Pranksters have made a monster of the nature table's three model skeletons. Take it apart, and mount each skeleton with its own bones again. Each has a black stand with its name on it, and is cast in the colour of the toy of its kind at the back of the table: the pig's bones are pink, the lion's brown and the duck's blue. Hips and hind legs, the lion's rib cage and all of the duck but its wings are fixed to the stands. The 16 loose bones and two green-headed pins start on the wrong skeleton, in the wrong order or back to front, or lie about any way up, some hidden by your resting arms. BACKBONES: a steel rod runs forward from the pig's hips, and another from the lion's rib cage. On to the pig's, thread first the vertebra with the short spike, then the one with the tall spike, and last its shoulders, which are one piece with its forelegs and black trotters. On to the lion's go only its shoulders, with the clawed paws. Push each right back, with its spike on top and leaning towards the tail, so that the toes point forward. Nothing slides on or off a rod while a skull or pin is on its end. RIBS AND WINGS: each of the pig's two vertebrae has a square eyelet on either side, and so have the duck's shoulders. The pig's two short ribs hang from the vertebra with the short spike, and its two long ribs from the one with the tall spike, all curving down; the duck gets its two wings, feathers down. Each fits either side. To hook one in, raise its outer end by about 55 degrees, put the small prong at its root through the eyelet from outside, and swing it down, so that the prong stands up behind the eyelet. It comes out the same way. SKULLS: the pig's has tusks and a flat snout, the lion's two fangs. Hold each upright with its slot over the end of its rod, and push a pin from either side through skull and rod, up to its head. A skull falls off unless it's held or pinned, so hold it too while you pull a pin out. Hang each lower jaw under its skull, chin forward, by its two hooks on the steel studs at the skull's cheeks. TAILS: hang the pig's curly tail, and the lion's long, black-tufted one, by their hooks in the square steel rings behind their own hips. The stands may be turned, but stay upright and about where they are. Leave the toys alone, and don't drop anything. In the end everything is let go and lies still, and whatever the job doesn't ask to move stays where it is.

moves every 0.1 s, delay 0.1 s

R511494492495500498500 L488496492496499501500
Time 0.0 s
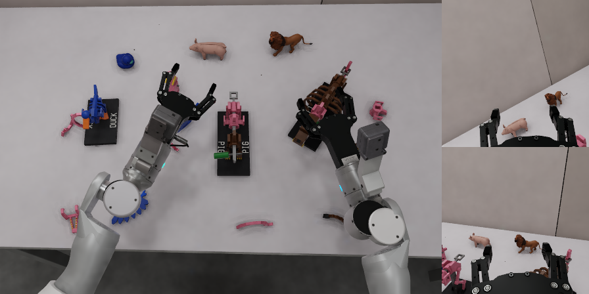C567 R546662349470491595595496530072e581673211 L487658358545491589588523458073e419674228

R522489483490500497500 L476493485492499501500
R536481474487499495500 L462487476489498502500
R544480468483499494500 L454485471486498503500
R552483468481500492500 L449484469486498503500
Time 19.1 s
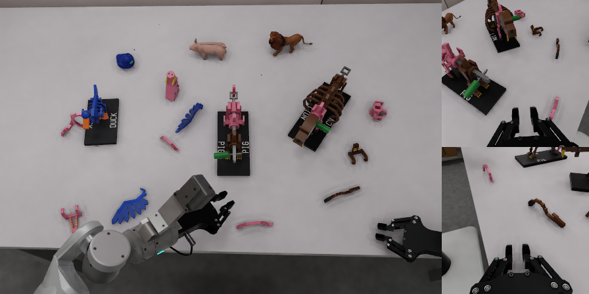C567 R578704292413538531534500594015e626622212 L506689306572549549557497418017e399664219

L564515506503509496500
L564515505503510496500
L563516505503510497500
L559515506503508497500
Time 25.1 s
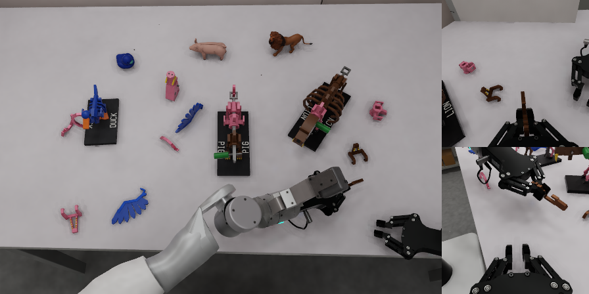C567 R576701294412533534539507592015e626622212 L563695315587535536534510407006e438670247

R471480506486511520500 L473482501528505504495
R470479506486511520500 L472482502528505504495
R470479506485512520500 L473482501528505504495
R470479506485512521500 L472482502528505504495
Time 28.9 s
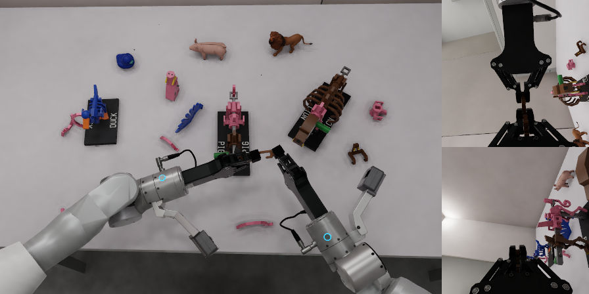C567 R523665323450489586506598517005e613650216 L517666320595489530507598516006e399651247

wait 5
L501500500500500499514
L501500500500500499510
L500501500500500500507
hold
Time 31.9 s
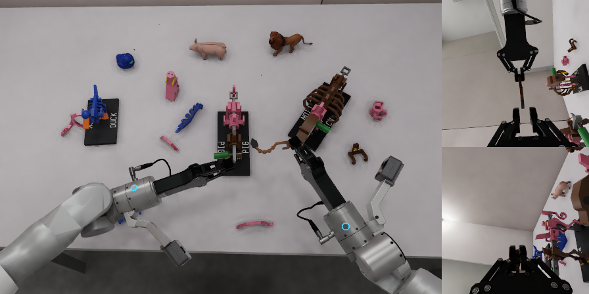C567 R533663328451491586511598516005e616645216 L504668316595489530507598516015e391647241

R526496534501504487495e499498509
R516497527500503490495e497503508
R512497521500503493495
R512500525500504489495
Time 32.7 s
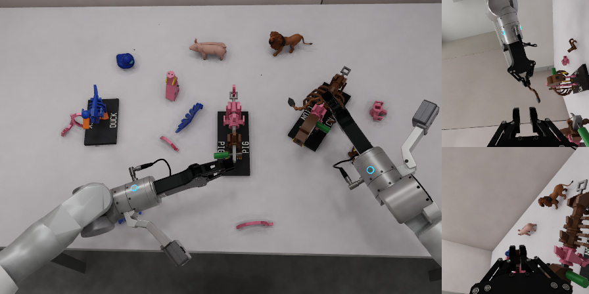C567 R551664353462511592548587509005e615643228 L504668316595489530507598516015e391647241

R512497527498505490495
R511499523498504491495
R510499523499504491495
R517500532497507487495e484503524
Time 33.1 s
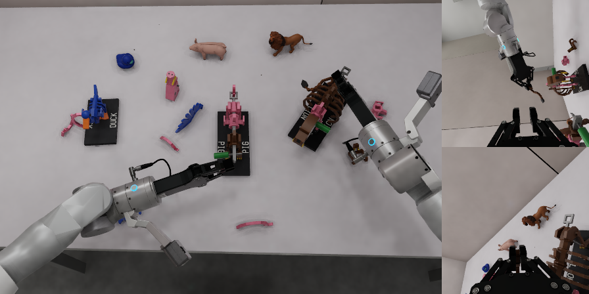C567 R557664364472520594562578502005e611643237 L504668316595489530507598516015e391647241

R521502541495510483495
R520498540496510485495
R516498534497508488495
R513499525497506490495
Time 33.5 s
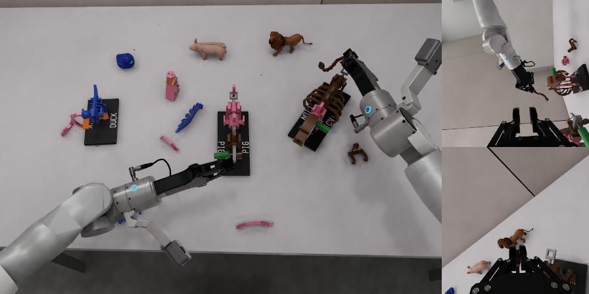C567 R566666378490531595577562487005e604643248 L504668316595489530507598516015e391647241

R509499519497505492495
R512503522496509487495
R516507527494512482495
R511510520493513481495
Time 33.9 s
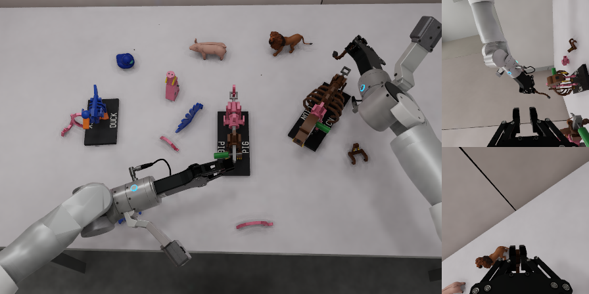C567 R573667387508538592585546474005e597640258 L504668316595489530507598516015e391647241

R509512512493514480495
R503517503492514480495
R503518498492514479495
R498516494494511483495
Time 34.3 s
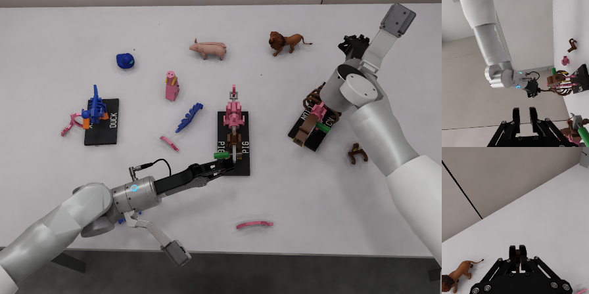C567 R577674391539541582586516451005e583638269 L504668316595489530507598516015e391647241

R495513491496508488495
R492509487498504494495
R489505485
R490504486
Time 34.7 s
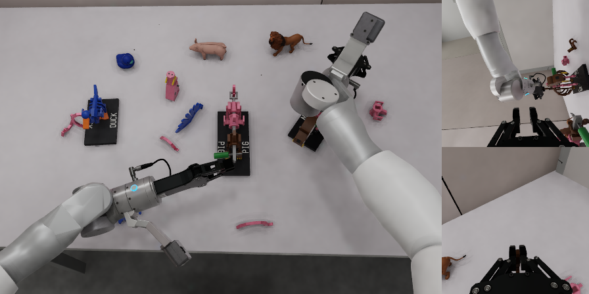C567 R575678387553539576582501443005e574639272 L504668316595489530507598516015e391647241

R492504488e502511493
R495503493e499508496
R498504497
hold
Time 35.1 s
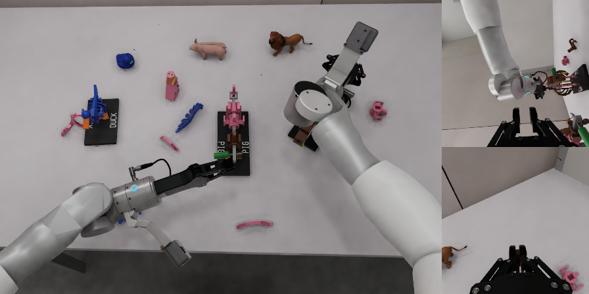C567 R573679383553538576582501443005e575642269 L504668316595489530507598516015e391647241

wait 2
R499504499
R499507499
R499506499
R499505499
R499506500
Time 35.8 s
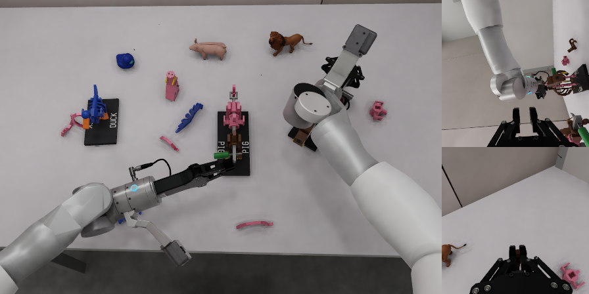C567 R572680383553539576582501443005e575642269 L504668316595489530507598516015e391647241

R499506500
R500504499
hold
hold
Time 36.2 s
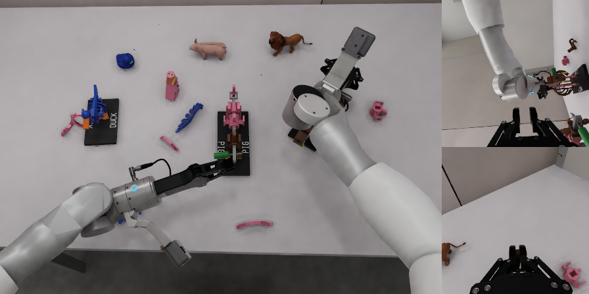C567 R572682383553539576582501443005e574643269 L504668316595489530507598516015e391647241

hold
R500500500500500499514 L497502503490497503507
R500500500500500499510 L495504506481494506507
R494496491500501500507 L492504506477493507505
R488491483 L491504508475493508500
R482488477 L491503508474493509500
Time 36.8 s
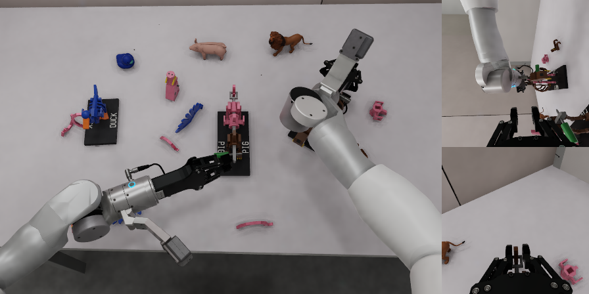C567 R571681380554538575581500442015e575643269 L503671319592508539498599486021e387643239

R482486473 L491502509475492508500
R487482472 L491502509475492508500
R493477472e504526479 L491503509474492509500
R498477479e489540472 L491501510475492509500
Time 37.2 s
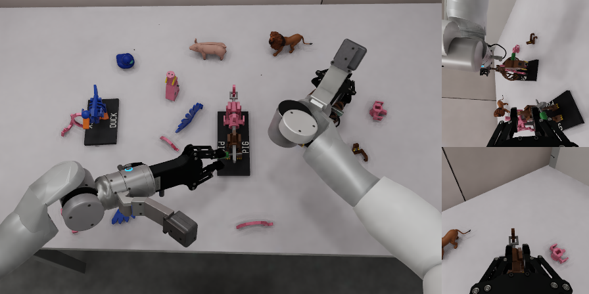C567 R565673369554537576582499442015e579646265 L499674322584536540489584447021e386639242

R501488481498500503500 L493501509475492508500
R504498498499500503500 L492502511475492508500
R505504513 L491502511474492508500
R505508522e483499506 L491501512474491508500
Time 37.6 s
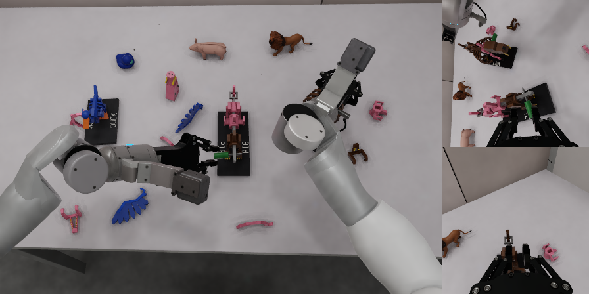C567 R565669366552539576582500443015e575657258 L496676324573562529487555417021e390636250

R504508525e479498509 L492502512474491508500
R502511518 L492503510475492507500
R504505513 L492503510476492507500
R502501507 L495505509480493506500
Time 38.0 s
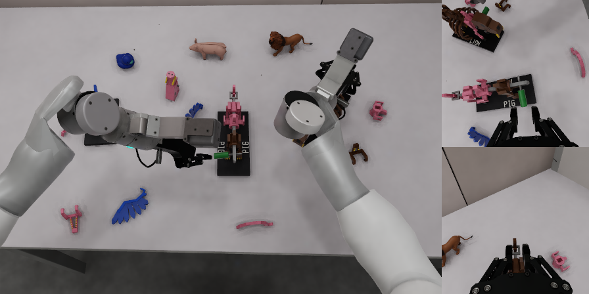C567 R567672374552539576582500443015e570656260 L492678327562578510493518402021e399633261

R500499503 L498506508485495505500
Re493502499 L502509504492497503500
Re492503498 L506511503497499501500e506492507
R500502499 L504509500e501493504
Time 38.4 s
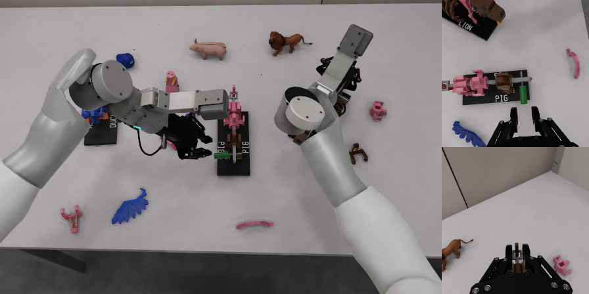C567 R567672376553538576582500443015e568655261 L493681329557582499498500400021e407631267

L498504501
L498500501
L498500501
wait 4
L504506500
L507511500500499500500
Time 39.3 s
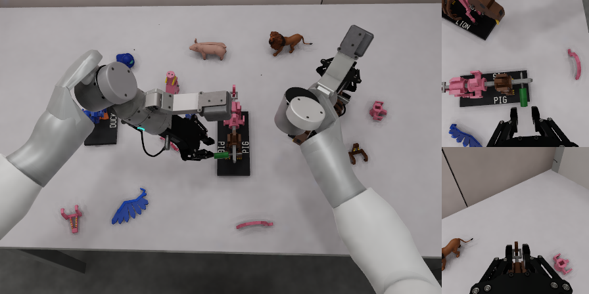C567 R567672375553539576582501443015e567656261 L494683330557582499498500400021e407629268

L508511498
L507510498
L506509499e502496503
L506508499e502495503
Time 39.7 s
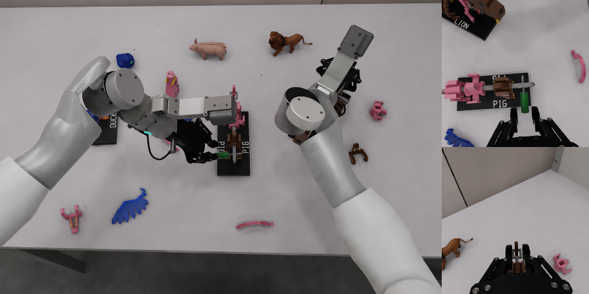C567 R567672375553539576582501443015e567656261 L496686329557582499499499400021e408630268

L502505500
L504504500
L505505500
L505506499
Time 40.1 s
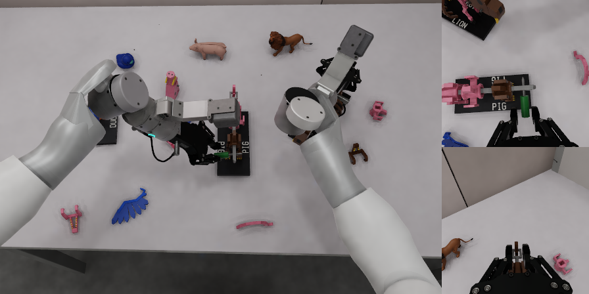C567 R567672375553539576582501443015e567656261 L497688330557582499499500400021e409630269

L504505499500500501494
L503504499500500501494
L502502499500500500480
L502501500500500500483e500496501
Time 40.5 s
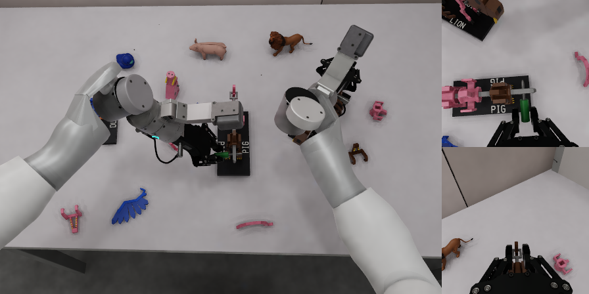C567 R567672375553539576582501443015e567656261 L498690329556583499499500400014e410630269

L501501500500500500490e500495501
L500501500500500500490
L500501500500500500490
hold
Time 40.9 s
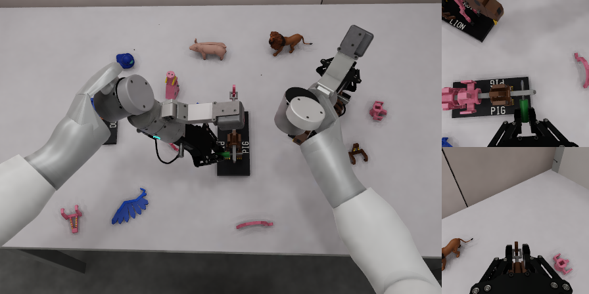C567 R567672375553539576582501443015e567656261 L499690329557582499499500400011e410629270

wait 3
L498500500500500506490
L497498500500500512490
L498497500500500515490
L497497500500500515490
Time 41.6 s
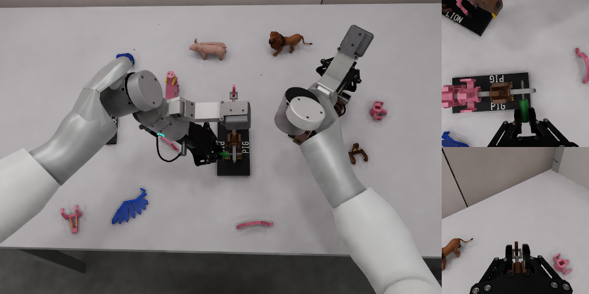C567 R567672375553539576582501443015e567656261 L498689329548588499499499400011e412626272

L497498500500500508490
L497499500
L493500500e495491499
L489500500e492489498
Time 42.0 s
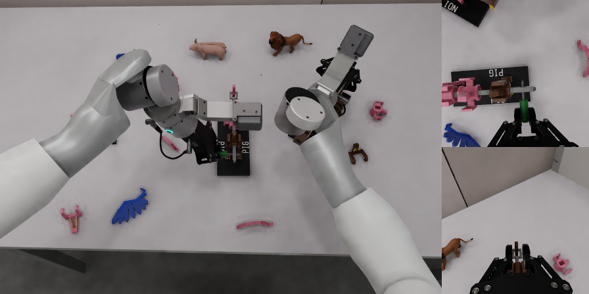C567 R567672375553539576582501443015e567656261 L497689329539592499499499400011e415622274

L486500500
L487500500
L483500500
L479499499
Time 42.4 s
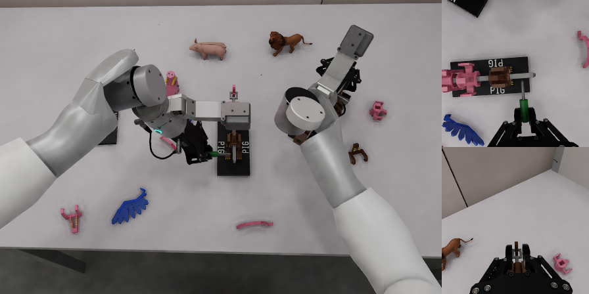C567 R567672375553539576582501443015e567656261 L491689330539592499499499400011e411620273

L486499499
L496499499
L502499499
hold
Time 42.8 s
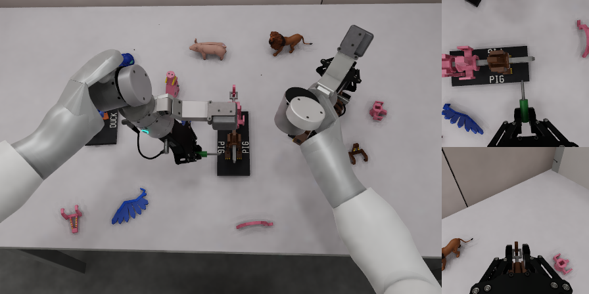C567 R567672375553539576582501443015e567656261 L487689330539592499500500400011e408619271

hold
L500504490500499500490
L499508480500497500490
L498514467500494500490
L498517459500492500490
L498517459499494499490
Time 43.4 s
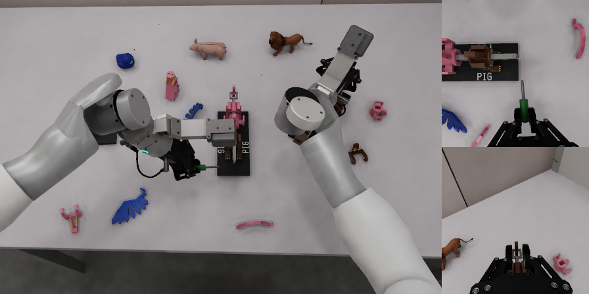C567 R567672375553539576582501443015e567656261 L486693321538592503507501400011e402622267

L498515464499495499490
L498514476500496500490
L500513483500498500490
L500513491
